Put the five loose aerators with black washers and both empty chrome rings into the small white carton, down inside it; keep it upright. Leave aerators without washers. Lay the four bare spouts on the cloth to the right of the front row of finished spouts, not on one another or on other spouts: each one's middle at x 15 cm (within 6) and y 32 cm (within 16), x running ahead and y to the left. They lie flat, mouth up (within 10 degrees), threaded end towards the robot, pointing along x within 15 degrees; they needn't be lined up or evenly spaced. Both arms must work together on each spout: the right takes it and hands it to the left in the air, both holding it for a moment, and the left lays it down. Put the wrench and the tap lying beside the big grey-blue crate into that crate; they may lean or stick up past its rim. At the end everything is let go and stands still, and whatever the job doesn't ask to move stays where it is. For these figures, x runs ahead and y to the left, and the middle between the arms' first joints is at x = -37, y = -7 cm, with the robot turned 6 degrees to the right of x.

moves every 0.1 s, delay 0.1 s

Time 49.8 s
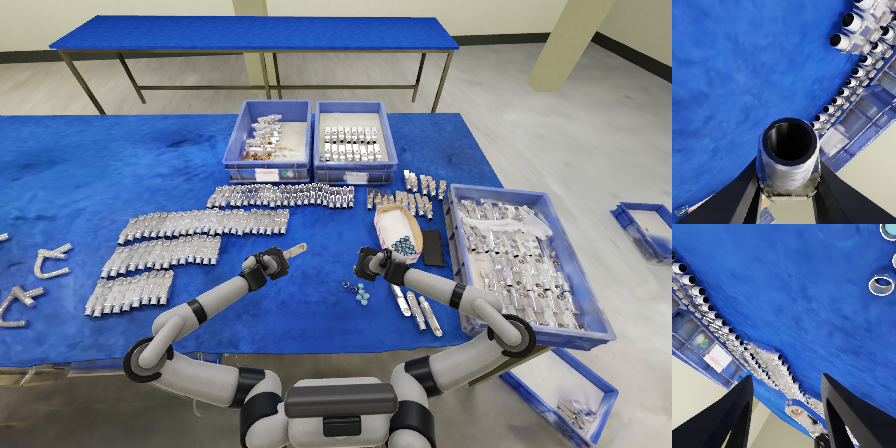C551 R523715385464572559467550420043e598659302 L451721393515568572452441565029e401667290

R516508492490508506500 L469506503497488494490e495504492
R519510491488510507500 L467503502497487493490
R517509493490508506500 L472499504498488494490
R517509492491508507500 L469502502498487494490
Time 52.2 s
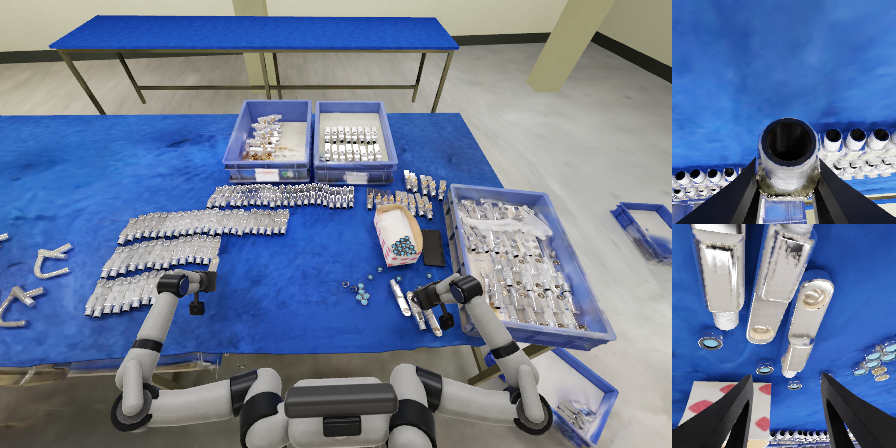C551 R577734357475591532410490458043e610694271 L385737376493585552400495495029e394687272

R515509483495504501500 L484507494498493496490
R511507487496503501500 L492512497499496498490
R511507486496503500500 L497517498
R512508486496504500500 L496518499
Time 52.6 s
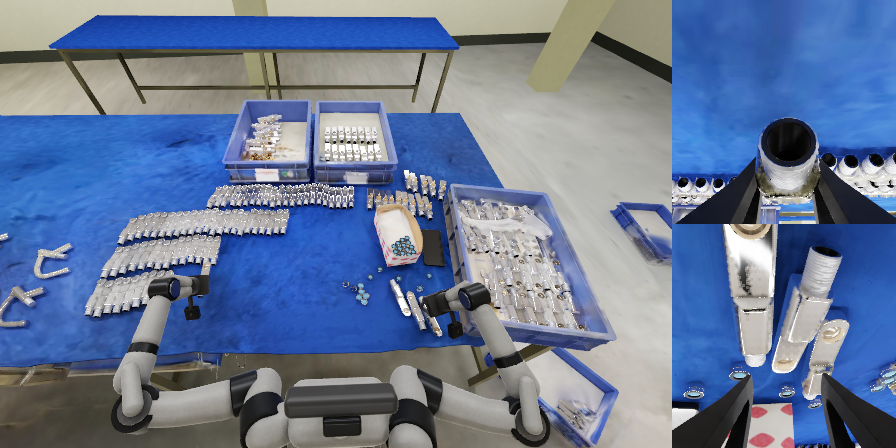C551 R582737353476593529408488463043e610698267 L381741374493586550401499488029e394688271

R509508487496503501500 L496516499499499499490
R507506489496502501500 L497513499
R506504491497502501500 L498510500
R505504492497502500500 L500506502501499500490
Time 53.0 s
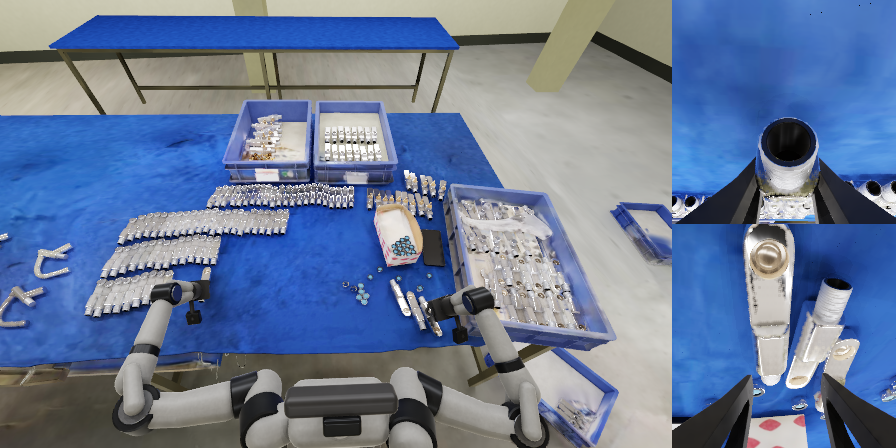C551 R586739349478594527407487467043e609700265 L380748373494587549401501487029e394688271

R504504492497502500500 L498506502
R504504492 L498507501
R505504492498502500500 L499508500
R503504493 L499506500
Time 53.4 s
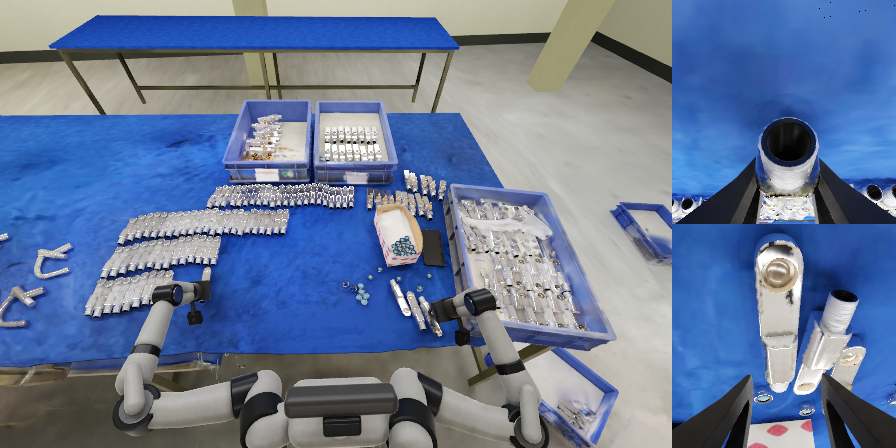C551 R589740348479594526406487469043e609700264 L379750373493587549401500486029e394689271

R501503495 L499503501
R499502496
R499501497
R499501497
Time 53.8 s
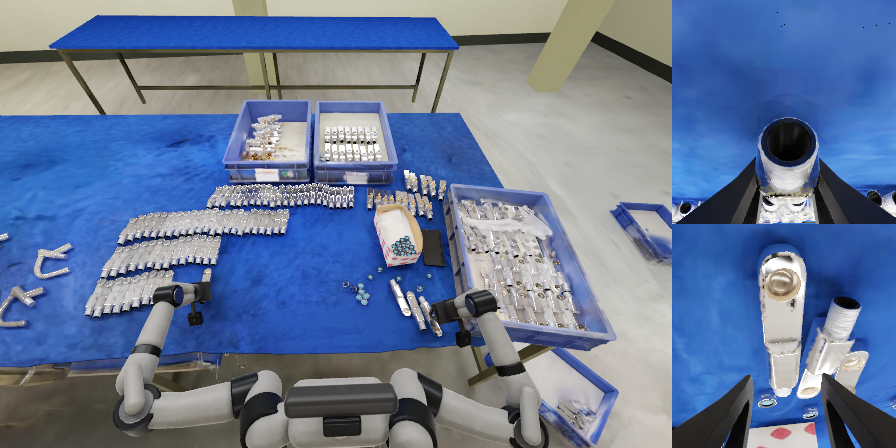C551 R589740347479594525406487470043e609701263 L379751373493587549401500486029e394689271

R500501497
R499501497
R499501498
hold
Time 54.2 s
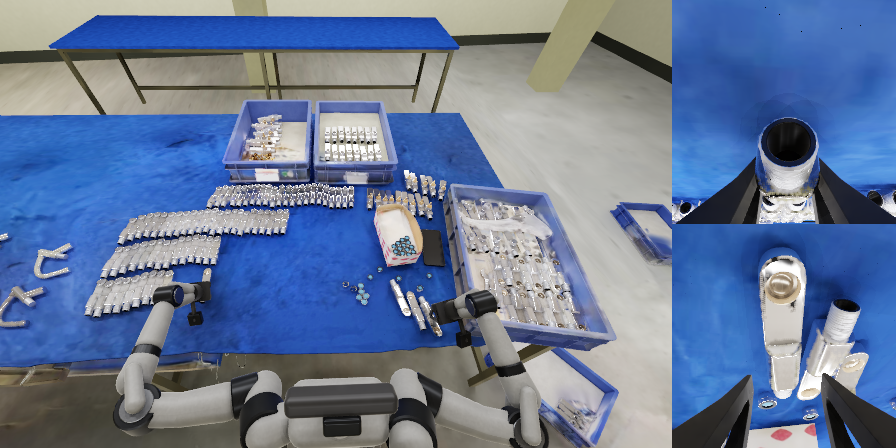C551 R589740347479595525405487470043e608701263 L379751373493587549401500486029e394689271

hold
R500504497500500497500 L500500500500500500518
R501507495501501494500 L500500500500500500518
R501512495502501492500 L500489497500500500517
R501514497502501493500 L501481494
